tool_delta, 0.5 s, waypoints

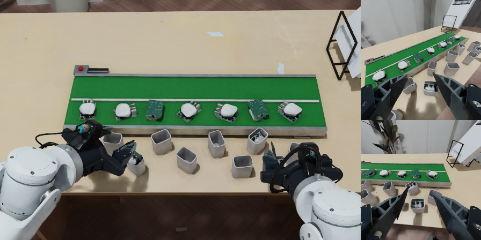R 203 758 445, -7 54 84, 100 5 5, 56. L -146 757 474, 46 56 69, 81 6 -58, 56. Camera 869, -2 82 57, 100 2 0

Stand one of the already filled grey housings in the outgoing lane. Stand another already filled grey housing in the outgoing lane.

R491495495497486497499 L496519501487488504499
